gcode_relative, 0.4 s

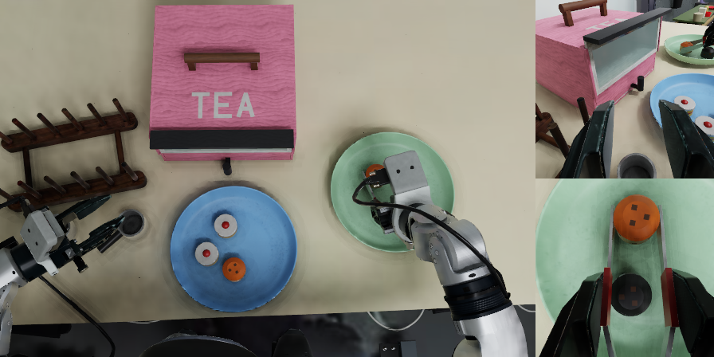R 314 -228 48, 48 14 -87, 30 -95 1, 43. L 265 168 129, 59 -79 -18, -80 -60 -1, 30. Camera 93 -53 930, 27 1 -96, 4 -100 0

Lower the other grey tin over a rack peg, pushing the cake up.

T1 G91 G1 X-9.4 Y19.2 Z34.9 A1.4 B-1.4 C6.6 S37.6
T2 G91 G1 X0.0 Y0.0 Z0.0 A0.0 B0.0 C0.0 S29.6
